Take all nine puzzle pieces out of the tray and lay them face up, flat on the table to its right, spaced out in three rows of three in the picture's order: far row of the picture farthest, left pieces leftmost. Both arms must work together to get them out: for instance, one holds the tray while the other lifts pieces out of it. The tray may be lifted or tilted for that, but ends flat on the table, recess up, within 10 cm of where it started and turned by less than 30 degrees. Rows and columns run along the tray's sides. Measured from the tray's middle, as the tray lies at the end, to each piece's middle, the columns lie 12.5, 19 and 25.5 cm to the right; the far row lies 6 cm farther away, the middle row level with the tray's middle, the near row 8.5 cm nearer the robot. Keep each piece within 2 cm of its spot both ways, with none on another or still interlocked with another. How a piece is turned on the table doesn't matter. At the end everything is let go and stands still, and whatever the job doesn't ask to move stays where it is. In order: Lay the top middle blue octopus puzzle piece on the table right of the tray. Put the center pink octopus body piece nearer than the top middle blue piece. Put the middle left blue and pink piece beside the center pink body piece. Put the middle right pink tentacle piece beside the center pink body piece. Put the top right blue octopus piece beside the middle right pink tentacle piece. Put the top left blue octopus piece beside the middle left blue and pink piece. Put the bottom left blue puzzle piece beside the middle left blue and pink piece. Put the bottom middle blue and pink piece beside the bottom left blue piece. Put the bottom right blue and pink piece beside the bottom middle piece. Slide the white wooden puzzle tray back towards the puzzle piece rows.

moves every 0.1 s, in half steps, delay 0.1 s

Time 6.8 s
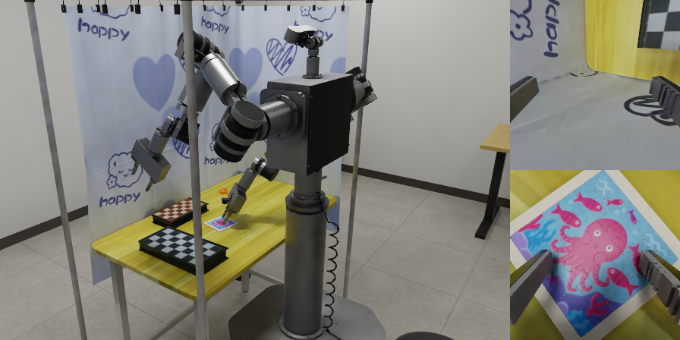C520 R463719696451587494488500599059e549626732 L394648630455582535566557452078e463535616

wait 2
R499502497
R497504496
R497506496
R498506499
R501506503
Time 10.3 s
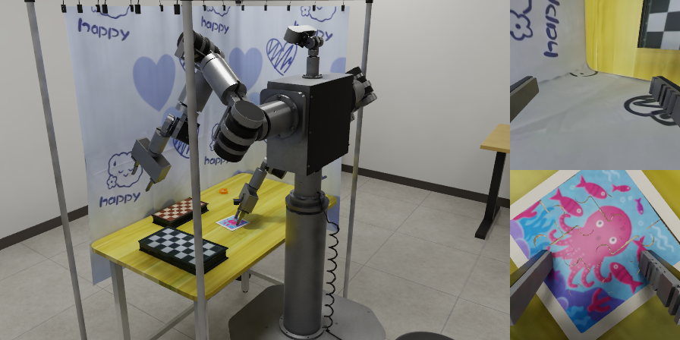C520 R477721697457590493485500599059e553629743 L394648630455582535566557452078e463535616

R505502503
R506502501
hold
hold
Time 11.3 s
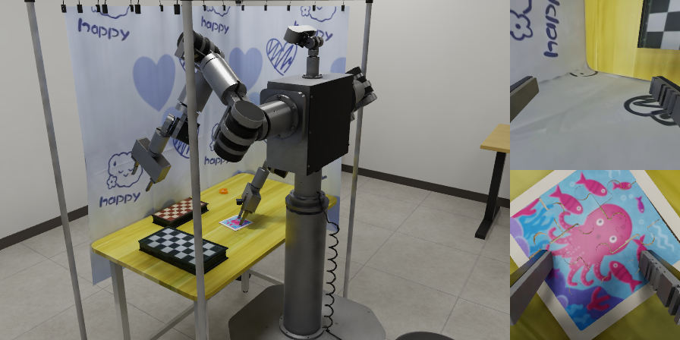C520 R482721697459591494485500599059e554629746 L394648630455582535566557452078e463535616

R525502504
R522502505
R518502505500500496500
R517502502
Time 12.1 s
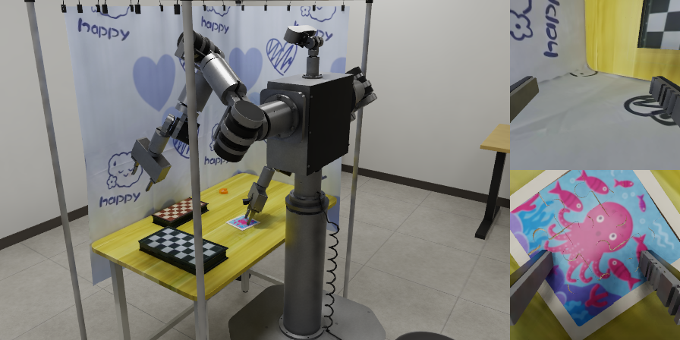C520 R489721698462592494484500599059e556630750 L394648630455582535566557452078e463535616

R512502502
R511502501
R509502500501502498500
R509502500
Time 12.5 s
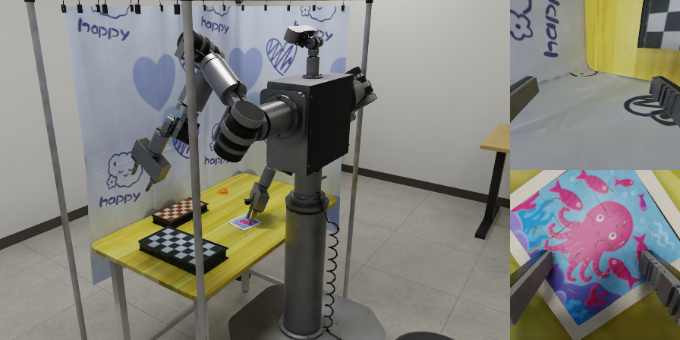C520 R491721698463593493483500599059e557630751 L394648630455582535566557452078e463535616

R508500502
R508502502
R508502502499500497500
R506500501
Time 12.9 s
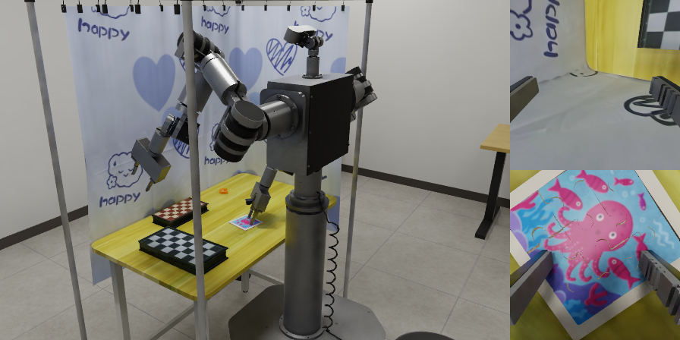C520 R493721698464593494483500599059e557630751 L394648630455582535566557452078e463535616

R506502501
R506502501
R506502501
R506502501501500498500
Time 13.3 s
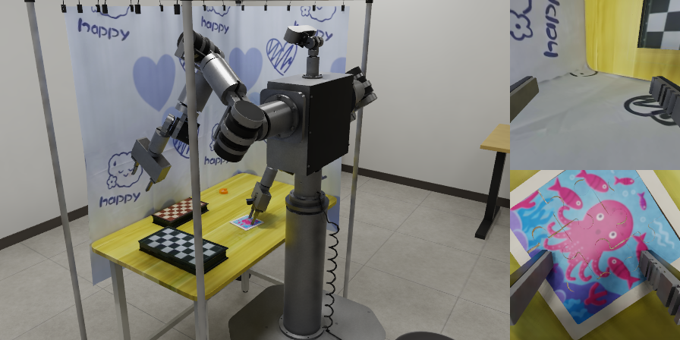C520 R493721698464593493483500599059e558630752 L394648630455582535566557452078e463535616

R508500502
R508500502
R505502503
R504502500
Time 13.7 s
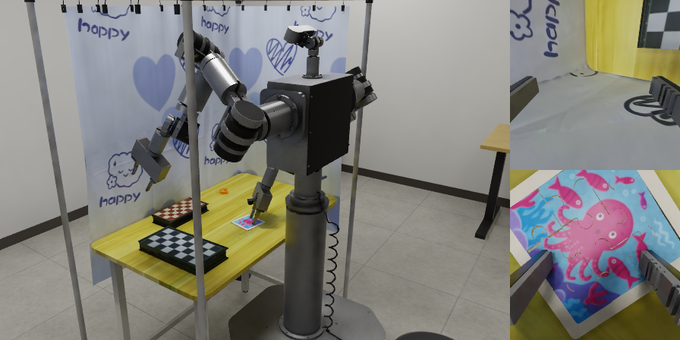C520 R495721699465593494483500598059e558630752 L394648630455582535566557452078e463535616

R506502501
R506502501
hold
hold
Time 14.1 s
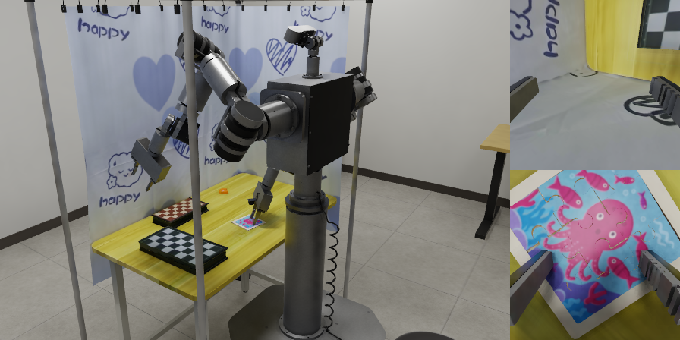C520 R495721699465593494482500598059e558630753 L394648630455582535566557452078e463535616

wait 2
R513502500500500496500
R526502502501498494500
R525502504500498496500
R524502506500498496500
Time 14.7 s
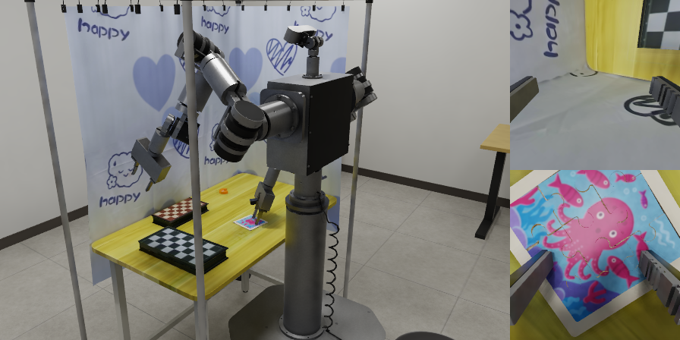C520 R499721699467594493481500598059e559630754 L394648630455582535566557452078e463535616

R529502506501498494500
R525502504
R525502504502498496500
R525502504502496496500
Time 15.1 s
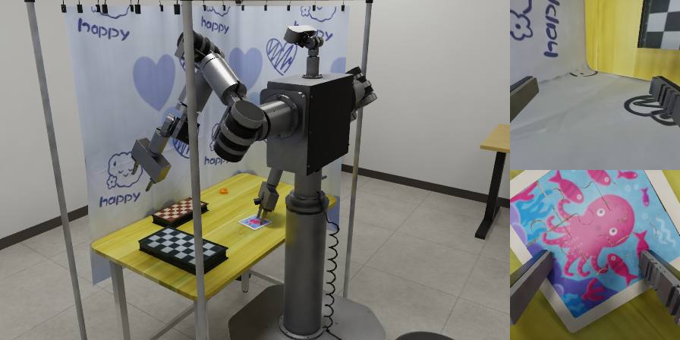C520 R503721699470595493479500598059e560630756 L394648630455582535566557452078e463535616

R523502503
R516502504499500497500
R514502503500498496500
R517502502
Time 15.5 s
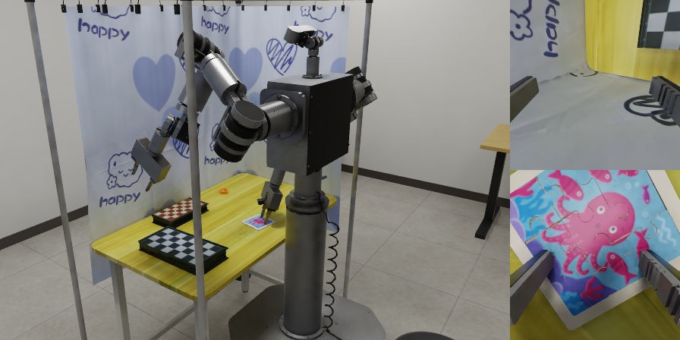C520 R507721700471596493477500597059e561630757 L394648630455582535566557452078e463535616

R517500502
R516502504502500496500
R514502503
R511502501
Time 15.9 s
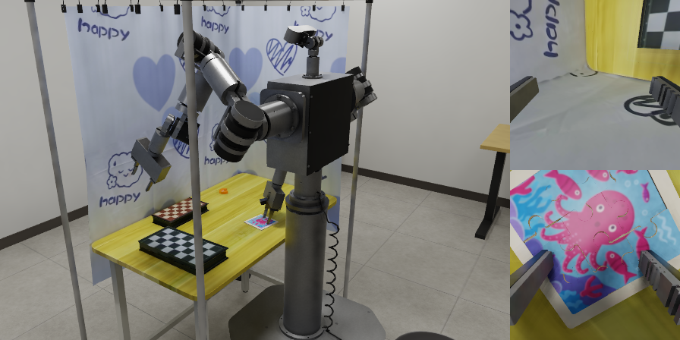C520 R511721700473596494476500597059e562630758 L394648630455582535566557452078e463535616

R506502501
hold
R502494501
R502488501
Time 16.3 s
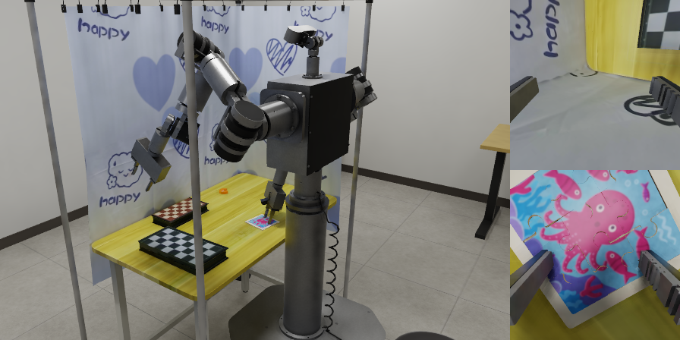C520 R512721701474596494476500597059e562630759 L394648630455582535566557452078e463535616

R501482503
R499476502
R500480500
R500492500
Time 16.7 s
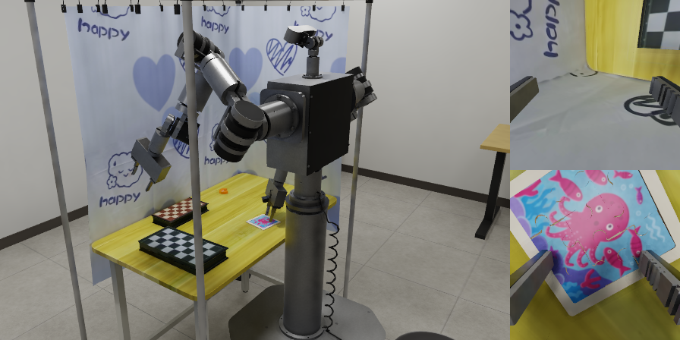C520 R513718701475597494476500597059e562629760 L394648630455582535566557452078e463535616

hold
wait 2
R496500503500502500500e498498499
R488502505500514500500e497502492
R477502509502528501500e494508481
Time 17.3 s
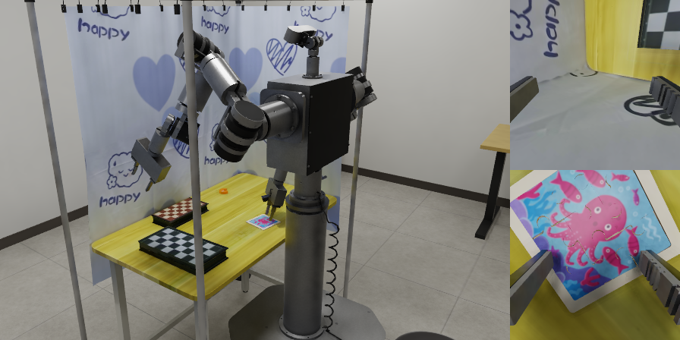C520 R512717702475597495479499598059e561629759 L394648630455582535566557452078e463535616

R472502510502538501500e491510473
R468504513501548503500e492512467
R468502515502554505500e491514461
R470500514502558505500e491512457
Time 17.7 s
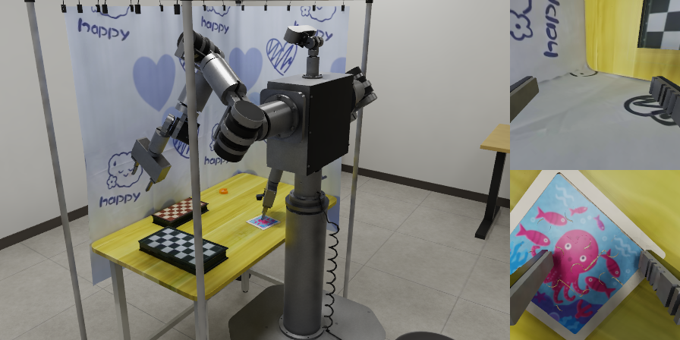C520 R506718705473596505512499599059e560631754 L394648630455582535566557452078e463535616

R475498514502558505500e492512455
R480496512502556505500e493510458
R486496510502552505500e493508461
R491496509502544505500e495508466
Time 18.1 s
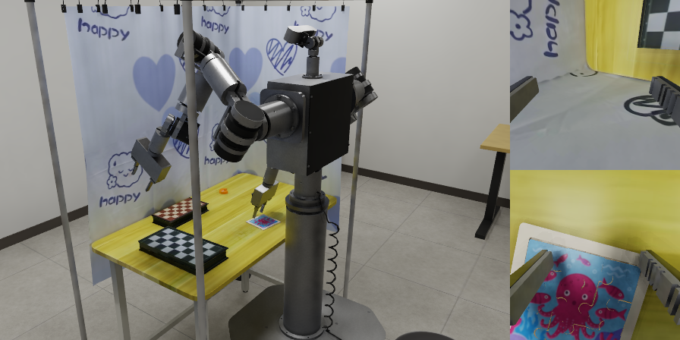C520 R500718709475595519559499581059e558633744 L394648630455582535566557452078e463535616

R495498506502532505500e498506474
R496500503501518503500e498502486
R500500500500506500500e498500495
hold
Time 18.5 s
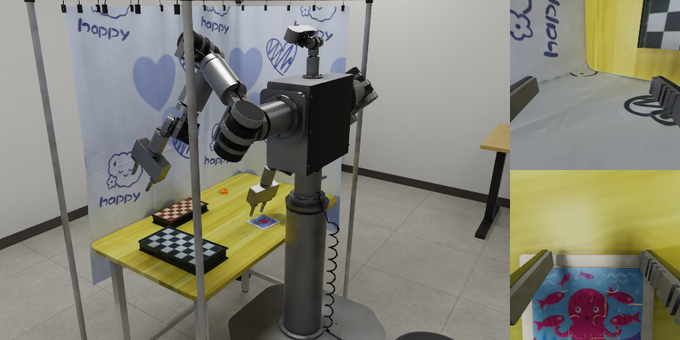C520 R499717710476594524571500571059e557634740 L394648630455582535566557452078e463535616

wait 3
L504500505e504498500
L516494517498504499500e513488498
L530486534495510497500e523476491
L542478549491516500500e534466486
